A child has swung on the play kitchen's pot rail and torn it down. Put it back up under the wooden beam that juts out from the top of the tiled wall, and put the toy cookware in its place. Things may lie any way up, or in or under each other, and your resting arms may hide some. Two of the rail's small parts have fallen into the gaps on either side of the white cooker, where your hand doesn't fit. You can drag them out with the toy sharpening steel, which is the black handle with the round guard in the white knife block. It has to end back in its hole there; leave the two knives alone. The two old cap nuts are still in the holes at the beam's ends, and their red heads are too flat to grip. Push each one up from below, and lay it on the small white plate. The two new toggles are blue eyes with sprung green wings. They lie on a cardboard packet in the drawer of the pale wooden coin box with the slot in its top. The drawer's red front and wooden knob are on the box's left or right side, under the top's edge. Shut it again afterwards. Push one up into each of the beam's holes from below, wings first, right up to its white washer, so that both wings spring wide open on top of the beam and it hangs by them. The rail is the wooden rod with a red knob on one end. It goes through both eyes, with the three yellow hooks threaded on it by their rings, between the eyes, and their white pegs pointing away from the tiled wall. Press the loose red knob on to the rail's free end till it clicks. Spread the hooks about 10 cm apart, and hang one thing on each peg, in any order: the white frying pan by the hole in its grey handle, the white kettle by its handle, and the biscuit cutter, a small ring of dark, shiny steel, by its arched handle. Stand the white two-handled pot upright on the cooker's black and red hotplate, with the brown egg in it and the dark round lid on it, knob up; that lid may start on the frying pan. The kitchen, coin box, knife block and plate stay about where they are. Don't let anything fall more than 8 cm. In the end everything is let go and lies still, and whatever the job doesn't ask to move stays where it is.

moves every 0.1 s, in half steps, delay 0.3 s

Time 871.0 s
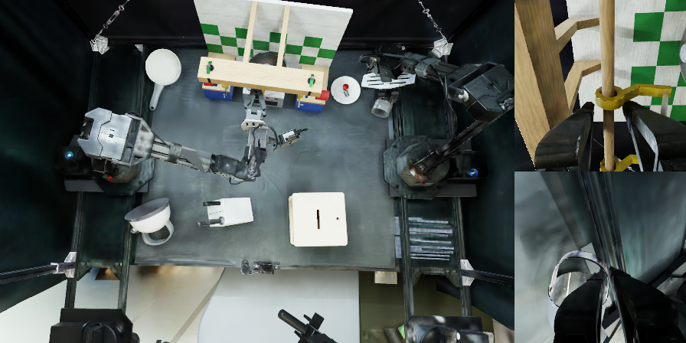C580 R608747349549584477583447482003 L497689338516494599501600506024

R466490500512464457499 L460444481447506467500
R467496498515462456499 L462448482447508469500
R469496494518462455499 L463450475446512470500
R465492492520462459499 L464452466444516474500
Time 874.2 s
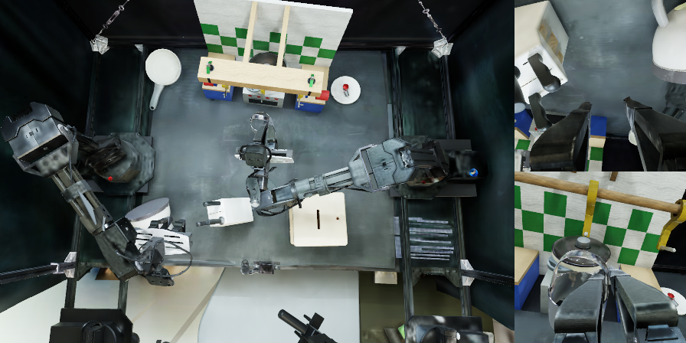C580 R505704326511498599596475489003 L442721256514590542401510511028

R501486503 L447578455510532528500
R502484501 L462558474507522524500
R502482501 L471544482506516522500
R501482503 L481526489504508514500
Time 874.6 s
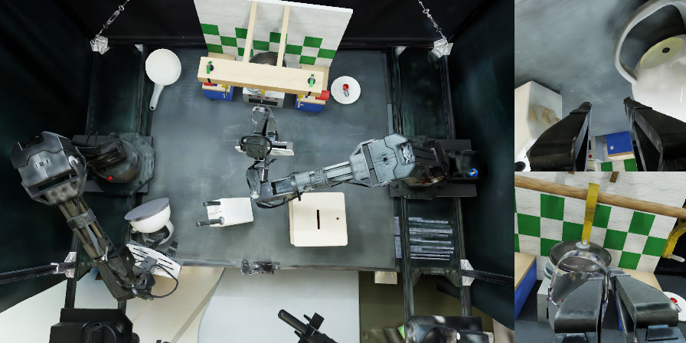C580 R505704329512498599596476488002 L432737244511589545408492538028

R501482503 L488514493501504507500
R499482502 L491506495
R501484503 L493506496
R500482500 L493506496
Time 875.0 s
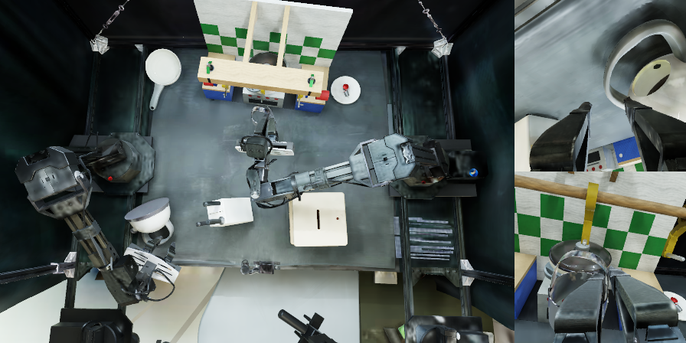C580 R506704329512498599596476488002 L428743242506588548412482544028

R501482503 L495506497
R500482500 L493506496
R501484503 L493506496
R501482503 L495504497
R499482502 L495506497
R499482502 L495506497
R500482500 L493506496
R501482503 L493506496
R499484502 L495506497
R501482503 L493506496
R502466513505496512499 L495506497
R504454523507494517499 L495506497
R506452531507494517499 L495504497
R508458539506496515499 L493504496
R509470546503500511499 L495506497
R508476543502500508499 L495506497
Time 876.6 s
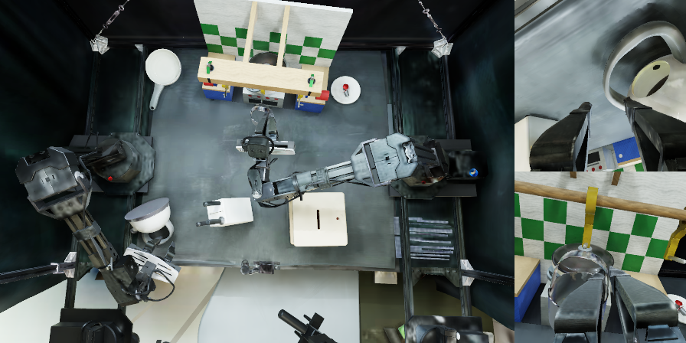C580 R505703330509497600597479490002 L428743242505588548412482544028

R507480538500500509499 L495506497
R507482533500500509499 L495506497
R508482532502500508499 L495506497
R508484532502502508499 L494504499
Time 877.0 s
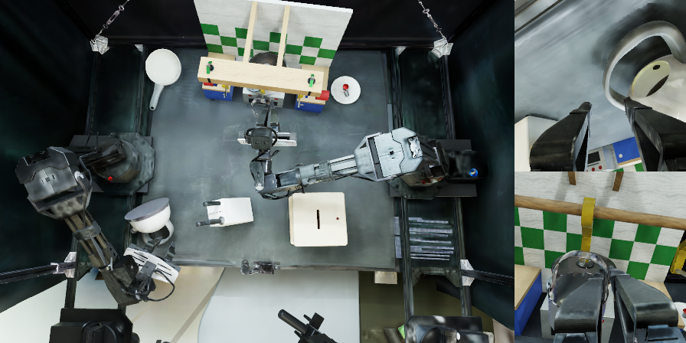C580 R506703336508495600598481491002 L428743242505588548412482544028

R506494526502502505499 L496502500
R503504520
R500502509501500503499
R498498504
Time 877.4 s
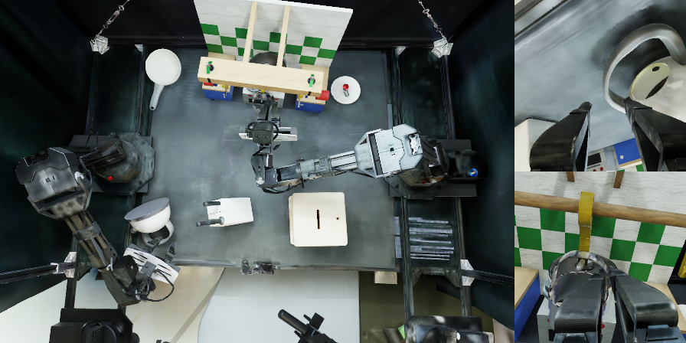C580 R507704340508496600598482491002 L428744242505588547412481544028

R501492503
R500490504
R502492505
R502492505
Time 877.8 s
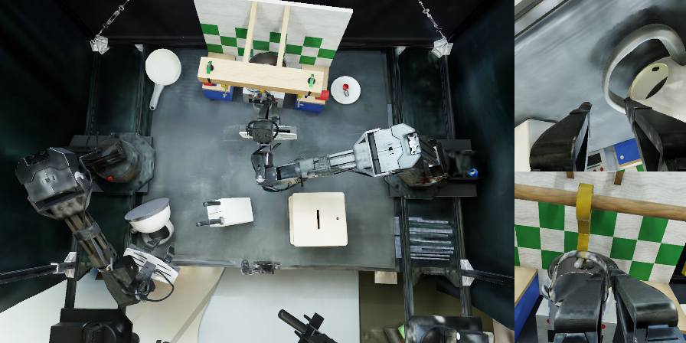C580 R507705340508495600598482491002 L428744242505588547413481545028

R502492505
R502492505
R500492504
R502492505
R501492507
R501492507
R500492504
R501492507
R500492504
R501492507
R500496504
R501498503500500500499
R501496503499500502514
R501496503499500502514
R501494503501500503510
R501490503
R501492503
R501492503
R501492503
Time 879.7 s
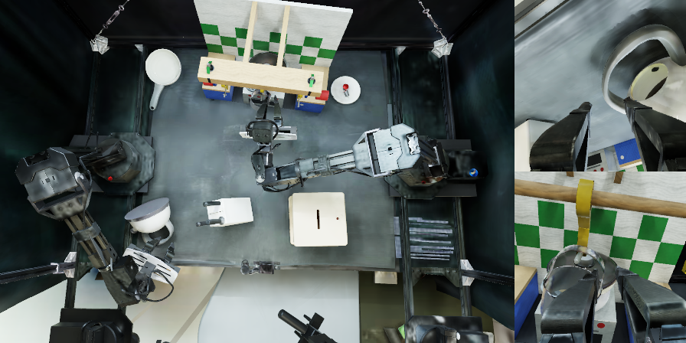C580 R507706340509495600598481491015 L427744242505588547413481545028

R501490503
R501490503
R501490503
R501490503
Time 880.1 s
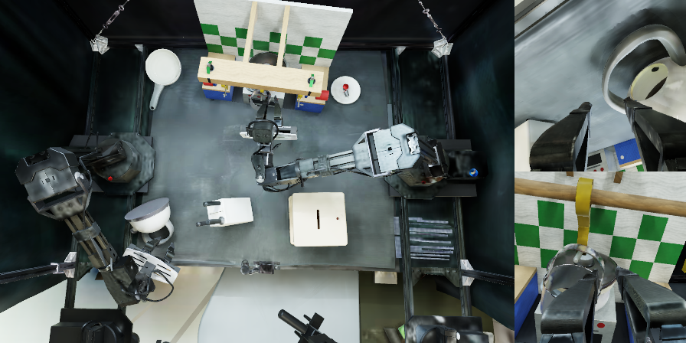C580 R507706340508495600598481491015 L427744242505588547413481545028

R501490503
R501490503
R501490503
R499488502
R501490503
R501490503 L505530523499498502500
R501490503 L510560544498494504500
R501492503 L511566547501494503500
R501492503 L510556540
R500492500 L505532523
R499490502 L504514514
R499490502 L502504508500498500471
